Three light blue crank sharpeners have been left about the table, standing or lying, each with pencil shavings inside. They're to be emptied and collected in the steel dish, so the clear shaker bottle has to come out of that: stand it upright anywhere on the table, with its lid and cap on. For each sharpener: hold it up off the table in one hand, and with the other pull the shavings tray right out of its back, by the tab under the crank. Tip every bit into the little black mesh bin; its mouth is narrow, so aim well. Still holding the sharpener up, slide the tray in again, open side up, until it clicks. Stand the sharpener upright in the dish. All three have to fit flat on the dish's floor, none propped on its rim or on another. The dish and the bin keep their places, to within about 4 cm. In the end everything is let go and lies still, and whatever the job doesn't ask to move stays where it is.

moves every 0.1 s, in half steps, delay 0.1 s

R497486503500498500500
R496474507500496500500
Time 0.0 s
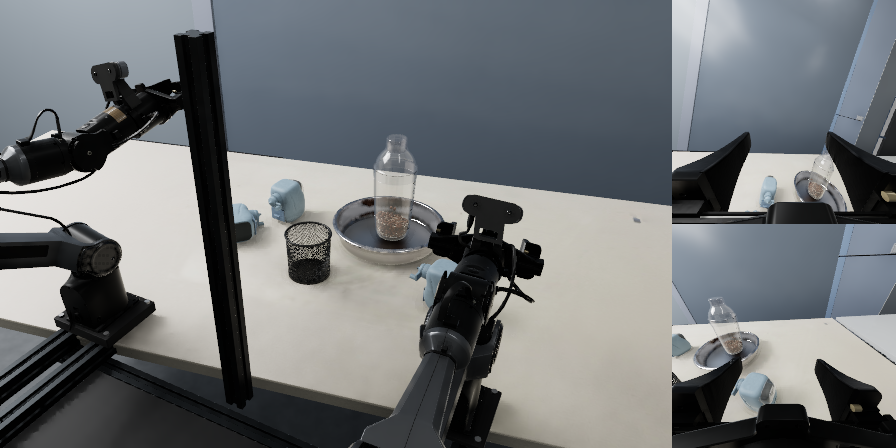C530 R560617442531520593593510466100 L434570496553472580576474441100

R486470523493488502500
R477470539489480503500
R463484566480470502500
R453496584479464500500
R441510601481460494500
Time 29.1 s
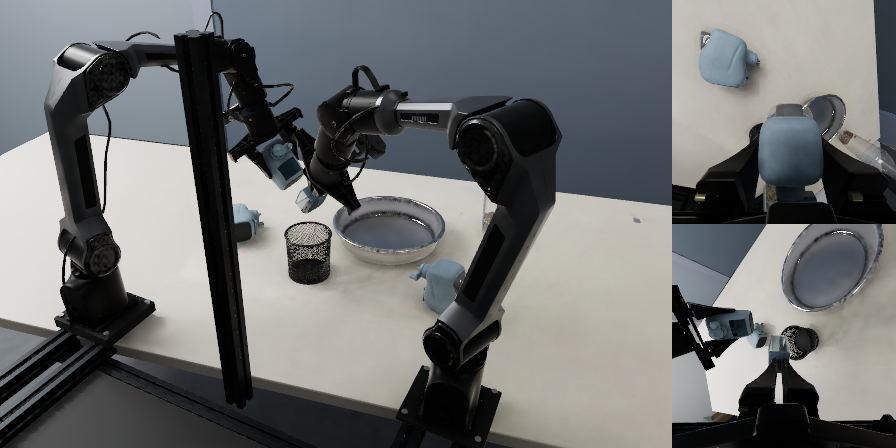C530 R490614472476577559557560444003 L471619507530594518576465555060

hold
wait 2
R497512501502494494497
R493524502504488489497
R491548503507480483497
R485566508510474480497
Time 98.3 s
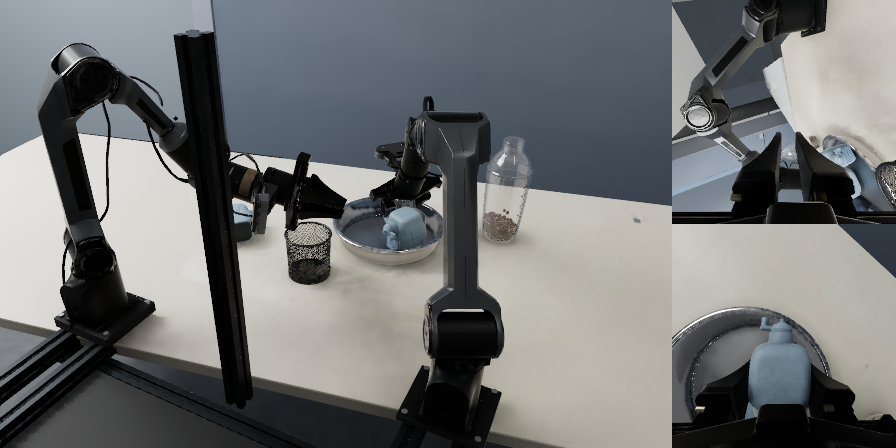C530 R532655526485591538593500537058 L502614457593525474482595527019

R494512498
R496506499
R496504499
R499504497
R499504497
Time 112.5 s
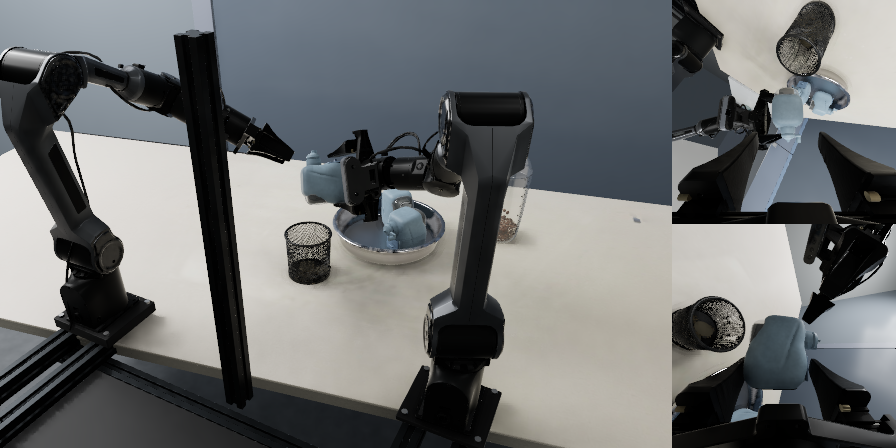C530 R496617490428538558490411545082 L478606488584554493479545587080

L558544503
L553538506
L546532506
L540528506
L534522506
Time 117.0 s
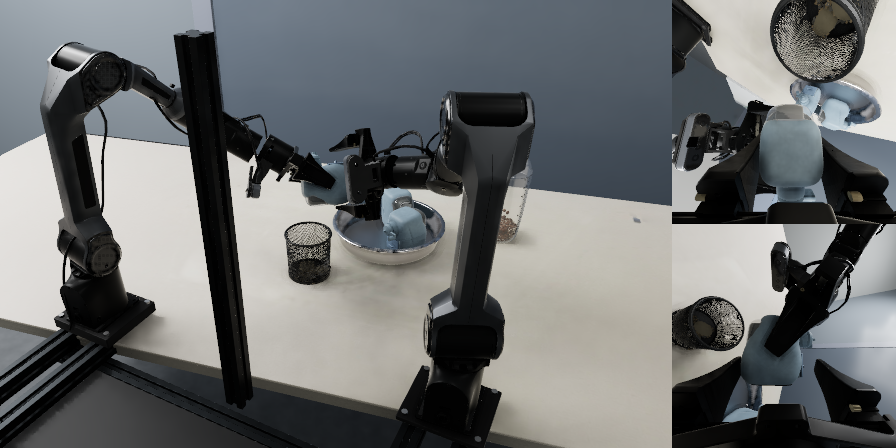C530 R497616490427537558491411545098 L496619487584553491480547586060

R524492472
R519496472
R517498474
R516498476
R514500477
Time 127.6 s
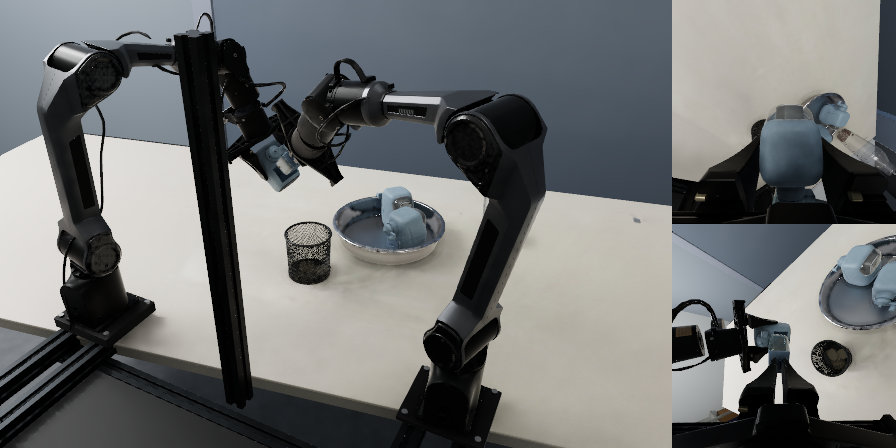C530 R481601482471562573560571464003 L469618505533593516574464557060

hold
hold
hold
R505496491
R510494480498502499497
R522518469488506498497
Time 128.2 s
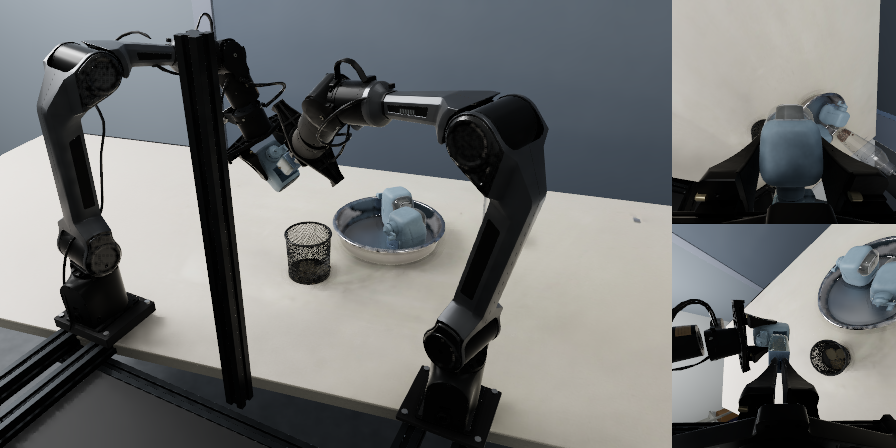C530 R482601481471562573560571463003 L469618505533593516574464557060

R532544464478508497497
R537568461471512497497
R538578458466512500497
R534564465473510500497
R527546473479508502497
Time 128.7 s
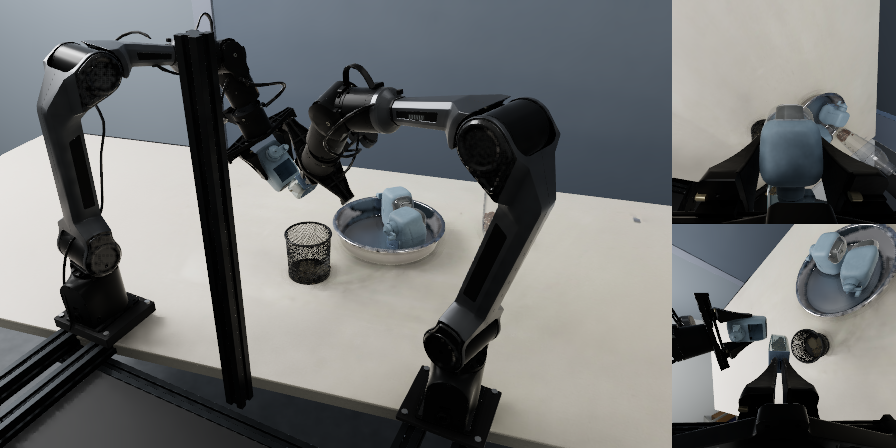C530 R487610474476573565559564450003 L469618505533593516574464557060

R516524484489504503497
R509512492493502502497
R505506497
R503504499
R503504499
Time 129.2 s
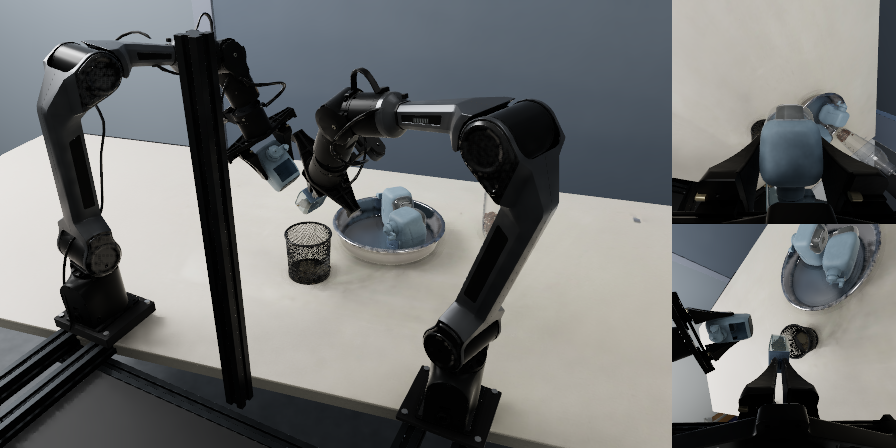C530 R490614471477576560557561445003 L469618505533593516574464557060

R504504501
R502504501
hold
hold
hold
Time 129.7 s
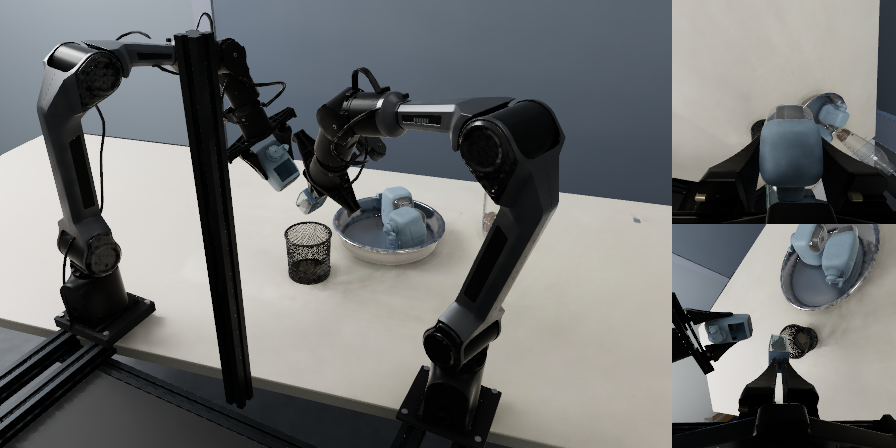C530 R490614471477577560557561444003 L469618505533593516574464557060

R499514504502494494497
R496524507504488489497
R491546510507480483497
R486564517510474480497
R487554515512468474497
R488536511515464473497
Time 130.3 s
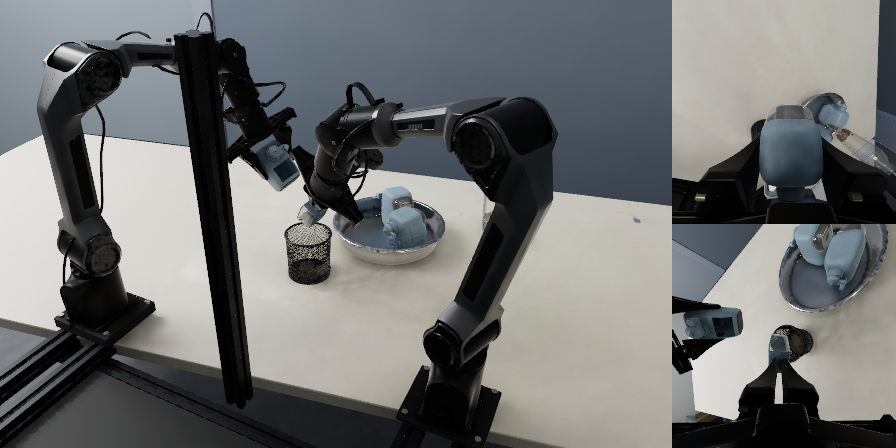C530 R490622471478578559567556451003 L469618505533593516574464557060

R489514507521448460497
R489504507524432449497
R490500505529416434497
R491500503532406424497
R491502503534400418497
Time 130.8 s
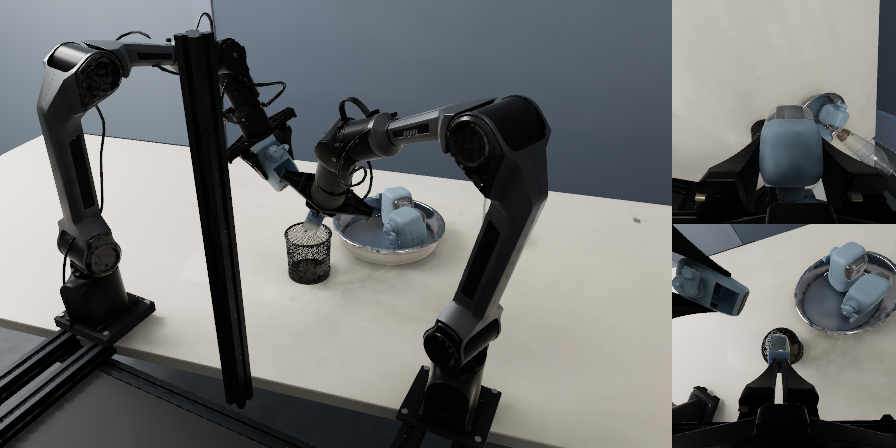C530 R490625472479577560594534489003 L469618505533593516574464557060

R491500503534398418497
R491498503534398418497
R489496503533398420497
R489492503533398420497
R489490503535398421497
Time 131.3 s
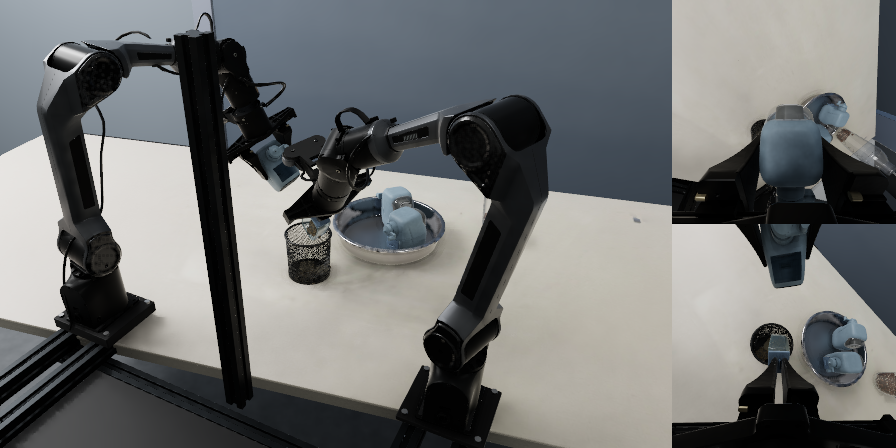C530 R491626472481578560580477556003 L469618505533593516574464557060

R489490503535400423497
R489490501534402425497
R491490503529414436497
R491490503526426445497
R492492504518446462497
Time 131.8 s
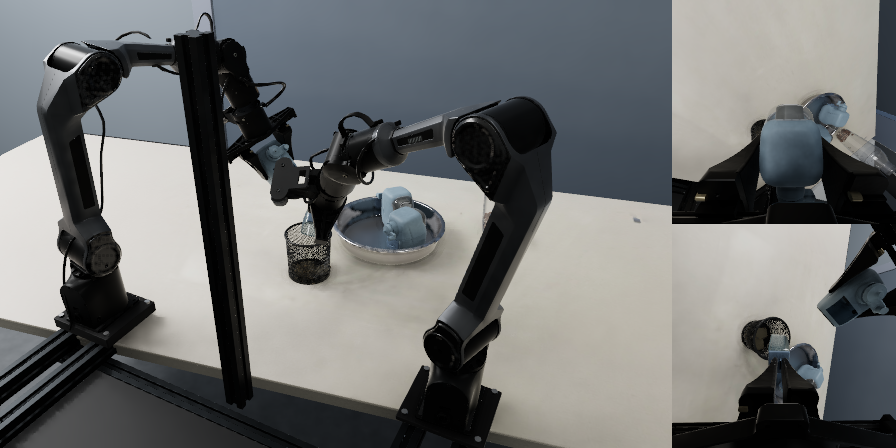C530 R490626472480577561514441579003 L469618505533593516574464557060

R491492501514462475497
R491494501510480488497
R491494501505490497497
R491492501
R491492501
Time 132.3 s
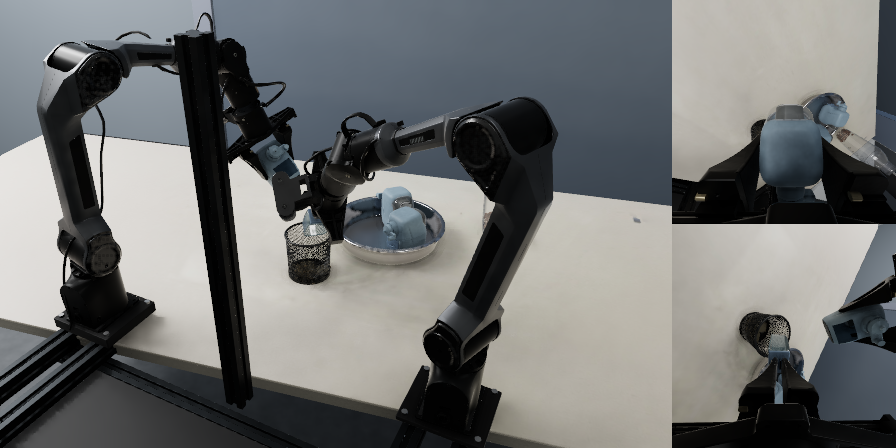C530 R490626472480576561482436574003 L469618505533593516574464557060

R491492501
R491492501
R491492501
R494494500
R497496501
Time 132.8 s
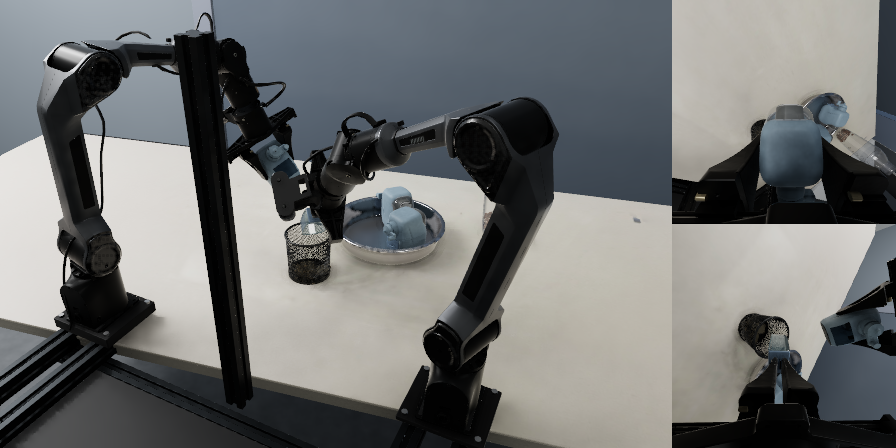C530 R489626472479576562481435573003 L469618505533593516574464557060

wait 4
R500496500498510508497
R501494498493518515497
R503488499489536530497
R503482499483550541497
R503474499476572557497
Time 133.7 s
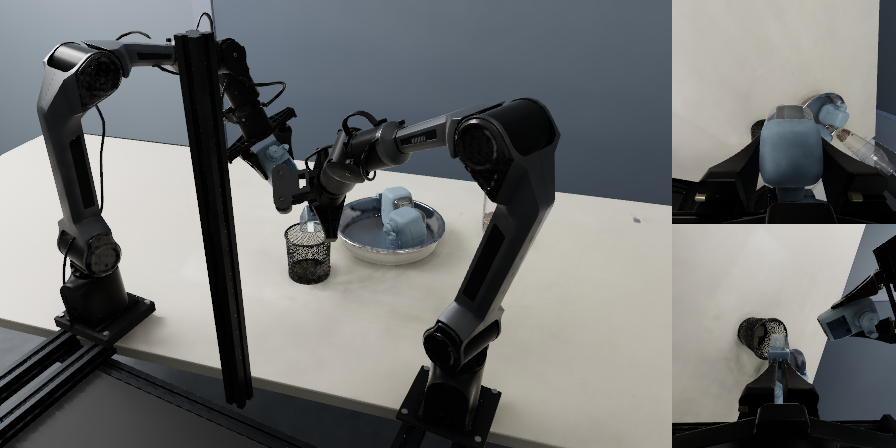C530 R489625472478575562497436577003 L469618505533593516574464557060

R502468501470586568497
R503466499468596576497
R503466497467600580497
R501468496464604581497
R499468497462604582497
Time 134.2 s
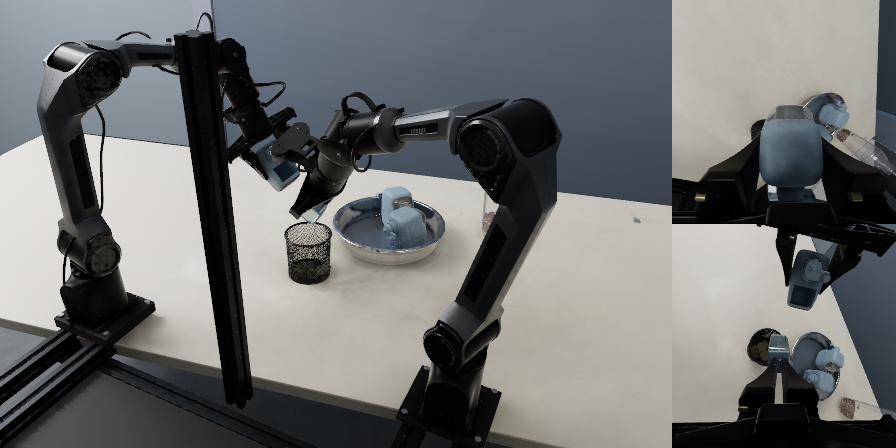C530 R489619473478576561562463569003 L469618505533593516574464557060

R494466500460600580497
R489470501460596575497
R486468504461588570497 L501498498
R487466507463582566497 L501496496
R486462510464570560497 L502496494
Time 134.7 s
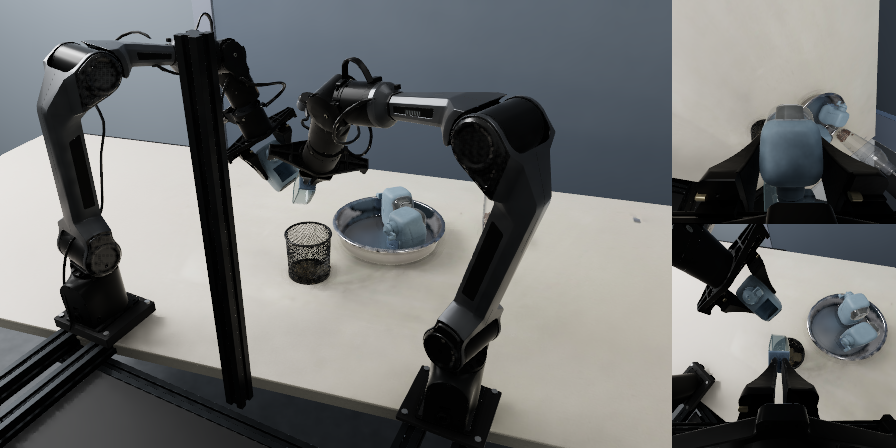C530 R486608474476577559596527504003 L469618505533593516574464557060

R486460512466560554497 L500494494
R484464518470548547497 L500494492
R483468522474542544497 L500492492
R485488529481528528497 L500492492
R487506536487516515497 L500492492
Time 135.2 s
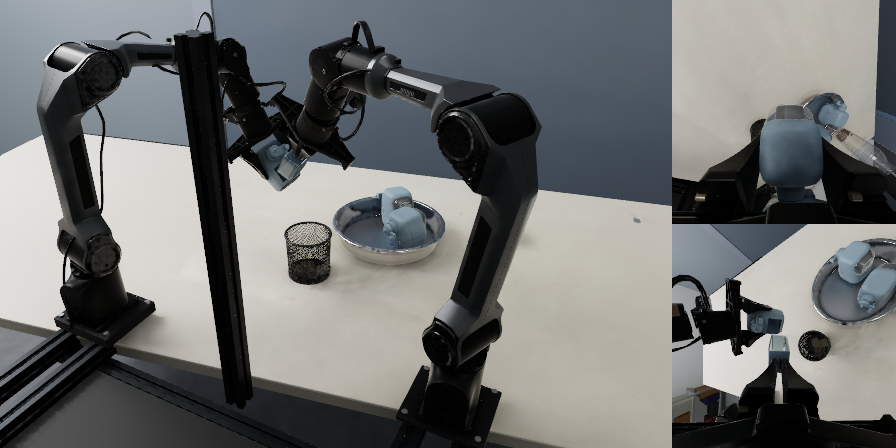C530 R483599477469577556574556464003 L469618505533593516573464558060

R492520531491506503497 L500494494
R494522525 L498496493
R495516515 L498496493
R498510508 L498496493
R499506504 L498496493
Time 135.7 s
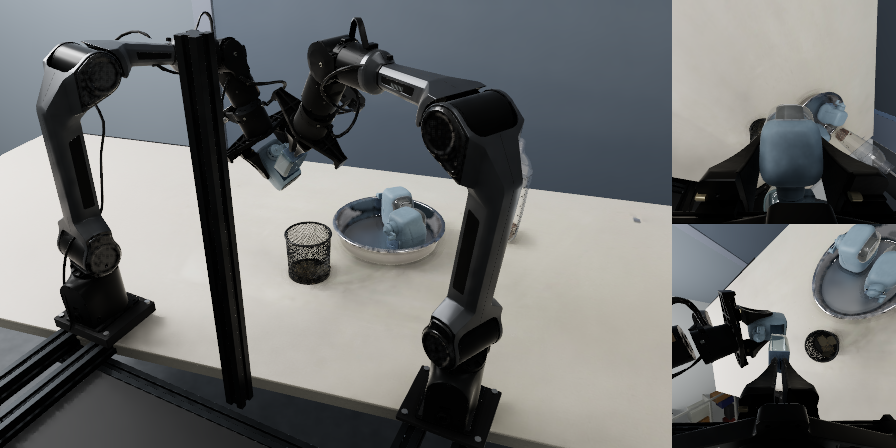C530 R481600483467578554566559454003 L470617505534593516573463558060

R499506504 L497498495
R499506504
R499506504
R499506502
R499504502
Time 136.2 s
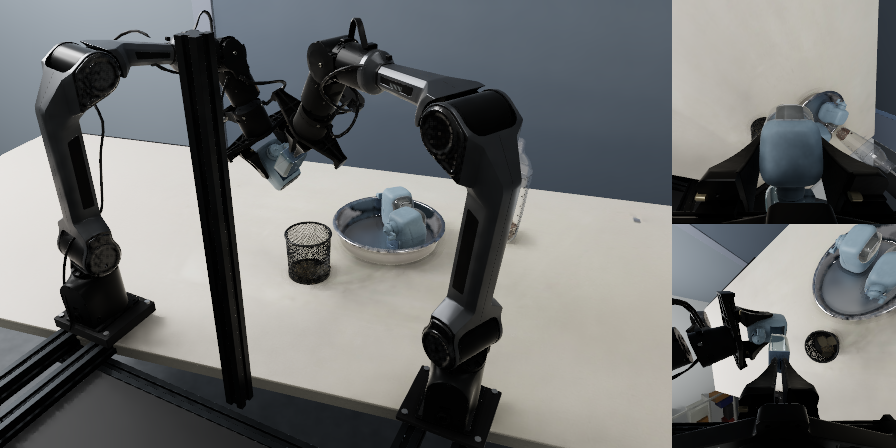C530 R481600483467578553566559454003 L470617504533593516574464557060

hold
hold
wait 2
R501504504
R501506509502502501497
R501506511
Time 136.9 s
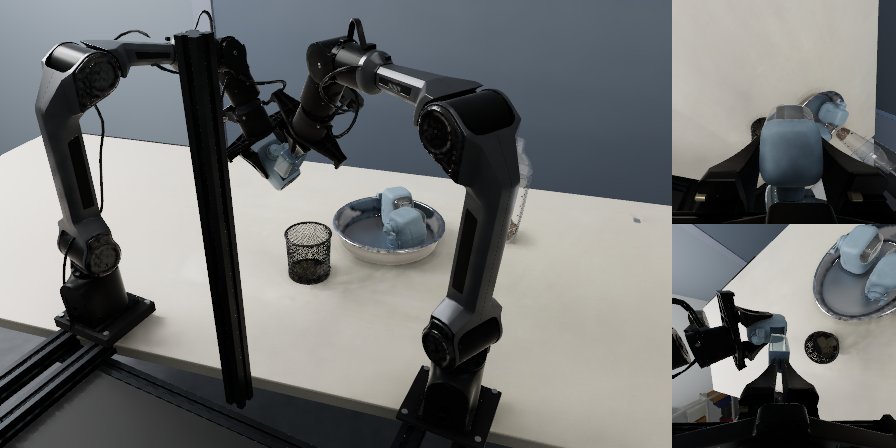C530 R481601483468578553567558455003 L470617504533593516574464557060

R498506512
R498508512
R498508508
R498504506
R497502503
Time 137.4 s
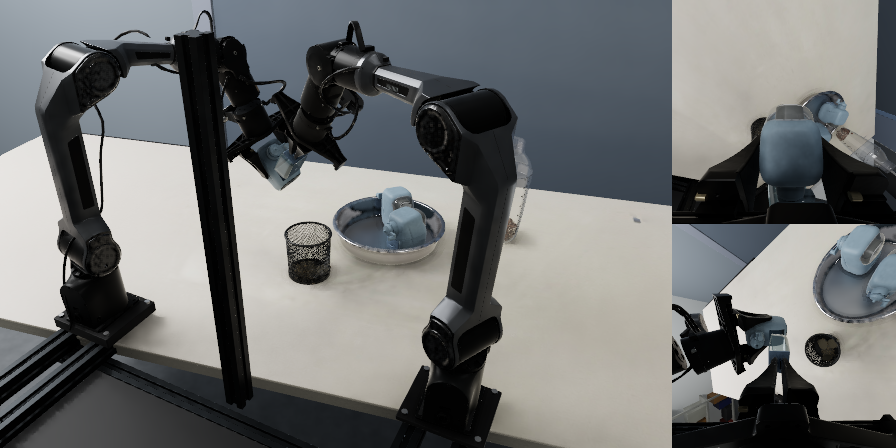C530 R481602485468578554567559455003 L470617504533593516574464557060

hold
hold
hold
hold
hold
hold
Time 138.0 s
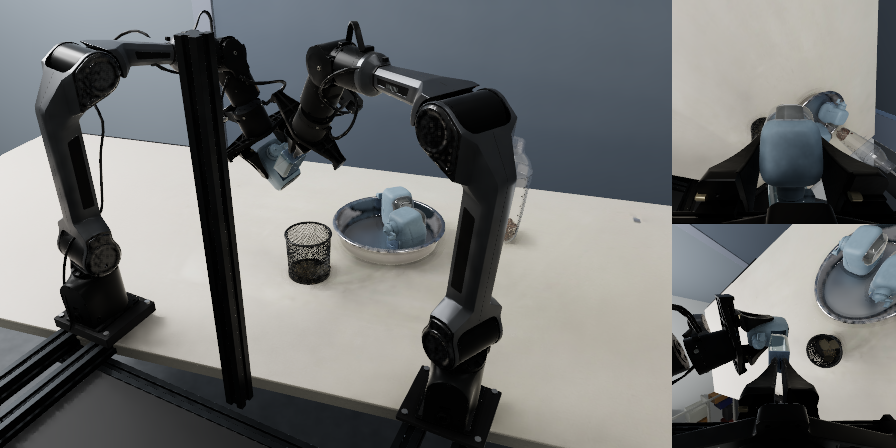C530 R480601486467577554567559455003 L470617504533593516574464557060

R497502501
R496500505
R493498508
R493492510
R495490509
R498492506
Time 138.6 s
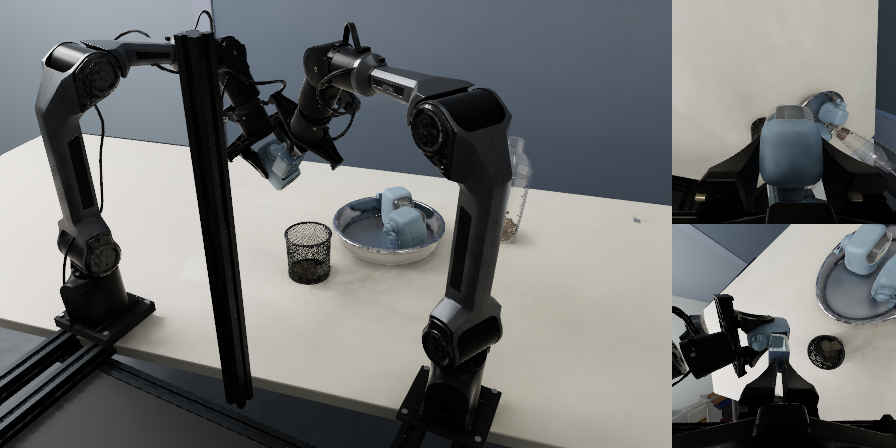C530 R479603487468578554567559455003 L470617504533593516574464557060

R502492507
R503490509
R507490511501502503497
R507490511
R505492510503500505497
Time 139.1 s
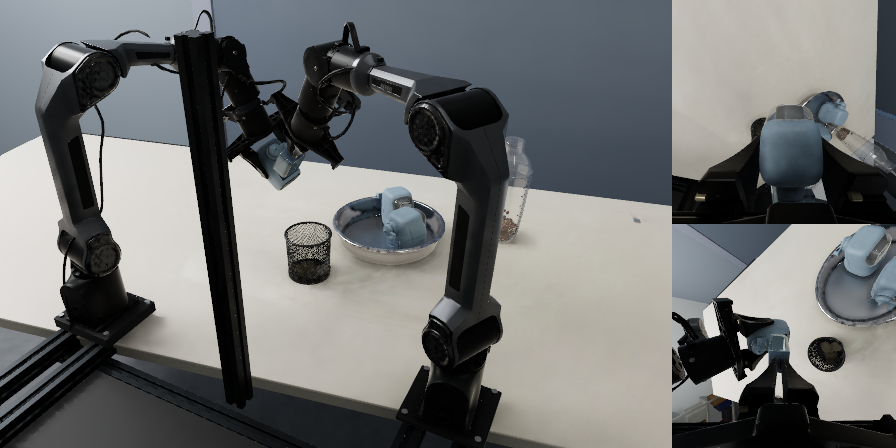C530 R479603488468578554567559454003 L470617504533593516574464557060

R505492510505498506497
R504496508505500506497
R504498508506502506497
R503498503511504506497
R503500503513506504497
